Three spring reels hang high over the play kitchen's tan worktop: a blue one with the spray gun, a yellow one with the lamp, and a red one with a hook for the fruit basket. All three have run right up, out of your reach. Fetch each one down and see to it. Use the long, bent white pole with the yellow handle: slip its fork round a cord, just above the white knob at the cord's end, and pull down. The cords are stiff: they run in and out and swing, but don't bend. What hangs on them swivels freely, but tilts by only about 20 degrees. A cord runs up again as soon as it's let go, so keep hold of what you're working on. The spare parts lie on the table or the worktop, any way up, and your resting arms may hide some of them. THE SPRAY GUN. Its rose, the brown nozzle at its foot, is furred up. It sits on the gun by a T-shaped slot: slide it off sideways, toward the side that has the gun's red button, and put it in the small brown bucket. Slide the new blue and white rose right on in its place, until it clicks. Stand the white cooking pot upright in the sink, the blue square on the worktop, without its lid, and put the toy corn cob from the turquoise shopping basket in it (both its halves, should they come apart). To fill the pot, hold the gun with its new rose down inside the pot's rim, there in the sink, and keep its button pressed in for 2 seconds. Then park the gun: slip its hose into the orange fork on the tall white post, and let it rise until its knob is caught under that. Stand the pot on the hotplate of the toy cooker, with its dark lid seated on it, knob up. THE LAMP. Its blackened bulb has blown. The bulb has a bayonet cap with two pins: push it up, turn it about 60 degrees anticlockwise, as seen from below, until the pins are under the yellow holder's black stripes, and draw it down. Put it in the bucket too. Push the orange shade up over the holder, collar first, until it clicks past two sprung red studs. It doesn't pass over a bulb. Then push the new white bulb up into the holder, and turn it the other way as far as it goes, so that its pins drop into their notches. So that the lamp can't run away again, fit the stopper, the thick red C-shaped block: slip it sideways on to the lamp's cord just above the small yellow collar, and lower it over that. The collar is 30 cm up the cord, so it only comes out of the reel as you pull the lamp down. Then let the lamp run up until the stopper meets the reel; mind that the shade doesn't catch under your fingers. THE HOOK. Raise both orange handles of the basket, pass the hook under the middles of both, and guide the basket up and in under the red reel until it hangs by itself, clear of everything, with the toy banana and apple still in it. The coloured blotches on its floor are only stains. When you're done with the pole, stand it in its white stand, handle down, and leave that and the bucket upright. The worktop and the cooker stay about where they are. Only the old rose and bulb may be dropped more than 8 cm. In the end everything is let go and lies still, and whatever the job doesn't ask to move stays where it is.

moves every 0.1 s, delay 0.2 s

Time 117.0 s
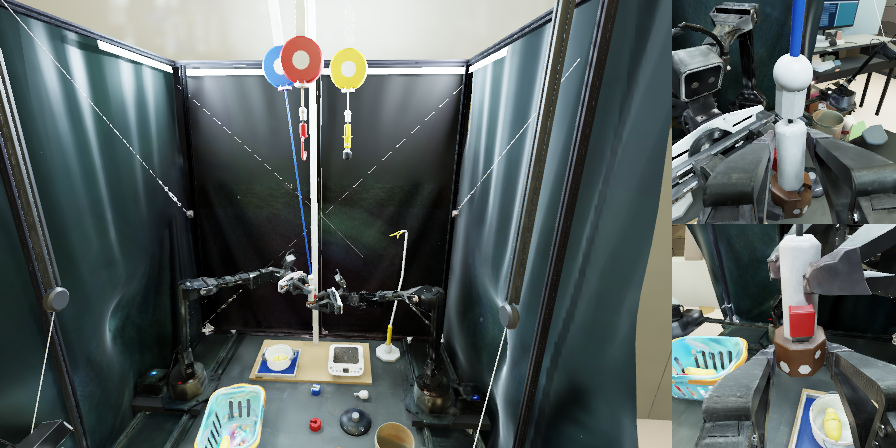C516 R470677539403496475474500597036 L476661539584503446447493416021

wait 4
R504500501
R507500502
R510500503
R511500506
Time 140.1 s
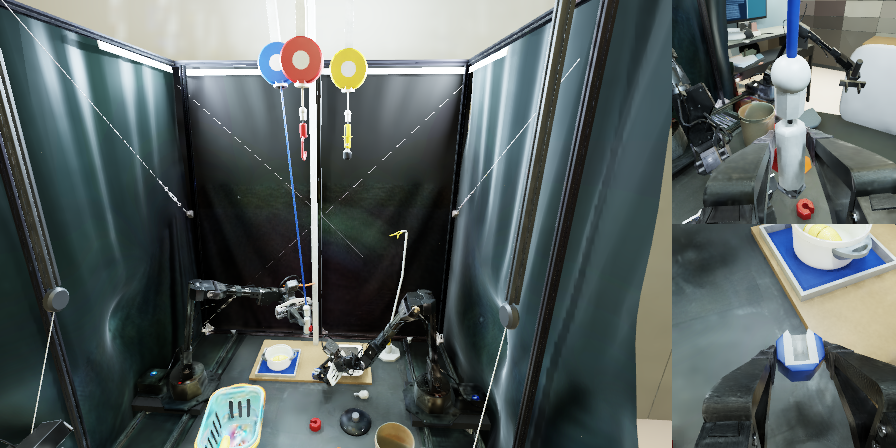C516 R478740517420547537539495592036 L472680510555502416417496445021

R489471497499504504490 L487528507500509501490
R486468499500505503490 L483529516499511501490
R485465500500505504490 L481531521499512500490
R487470498499504504490 L485523518500509500490
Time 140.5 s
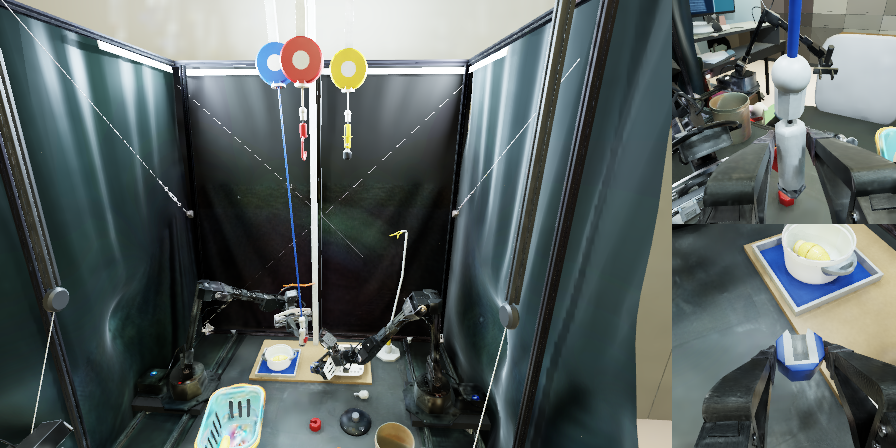C516 R476733518422547542545495589036 L468691509542502410410495457021

R485474501499504504490 L488517516500508500490
R483477503500504503490 L490512516501508500490
R483480503500503503490 L490510517501507500490
R485484503500503503490 L491509515501506500490
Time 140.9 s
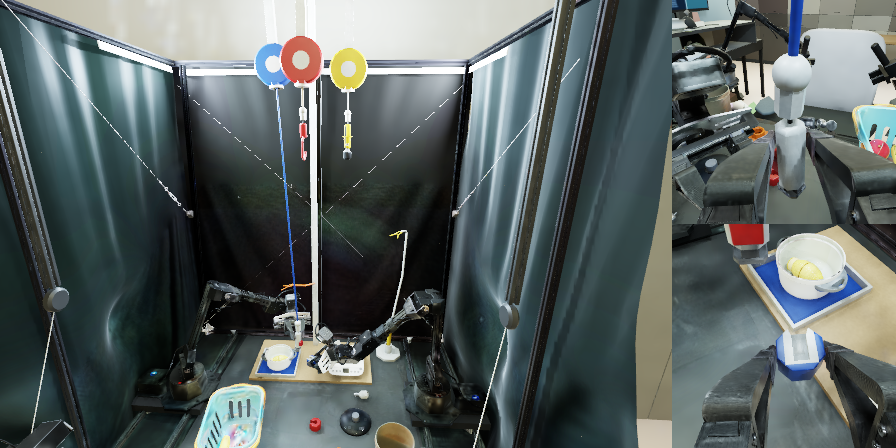C516 R473727519425547547551495586036 L463698515532501405405495468021

R487486503500503503490 L493508512500504499490
R488487503501502502490 L494506509500504499490
R489488503 L496506508500503500490
R490489502501501502490 L496505508501503500490
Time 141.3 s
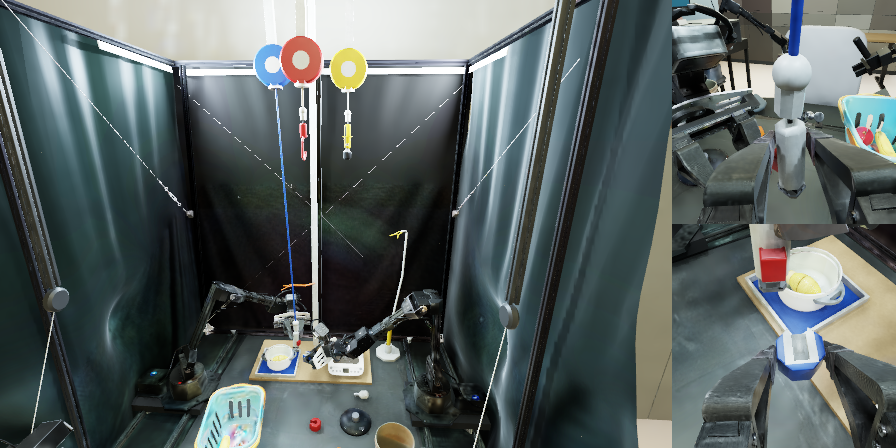C516 R469724521426546549554496584036 L460701520525501403403495475021

R490488502500502502490 L496505509501503499490
R490488503 L496504508
R492489502 L497503507
R494490501 L498502504
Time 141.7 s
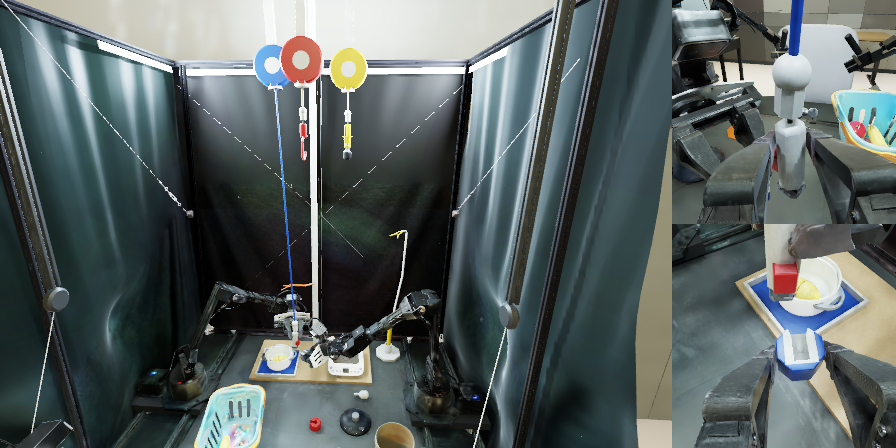C516 R467723521427546551555496583036 L459703522522501402403495478021

R495491502 L500501503
R495490501
R495491501
R496491502
R497493501
